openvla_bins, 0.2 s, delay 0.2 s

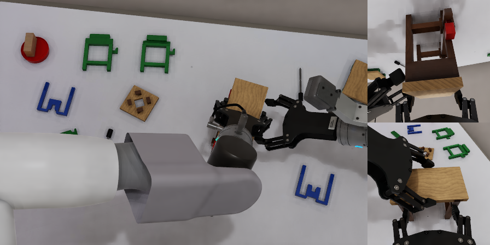R 157 -2 948, -82 -8 56, 30 -90 32, 72. L 112 -22 926, 21 -37 90, -94 -34 8, 66. Camera 993, 0 -34 -94

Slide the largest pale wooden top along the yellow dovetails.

139 129 122 129 130 126 255 128 128 127 128 128 128 255
